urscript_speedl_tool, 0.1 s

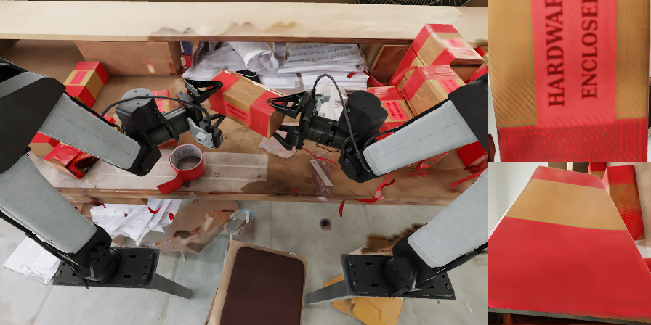R 59 385 388, -91 2 42, 1 100 -2, 78. L -68 385 436, 80 2 60, -1 100 -1, 97. Camera 553, -1 83 56, 100 1 0

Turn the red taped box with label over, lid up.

speedl(in_tool([-0.006, 0.023, -0.008, 0.03, -0.09, -0.41]), a=5) # right
rq_move(157) # right
speedl(in_tool([0.009, -0.013, -0.130, -0.02, 0.02, -0.02]), a=5) # left
rq_move(1) # left
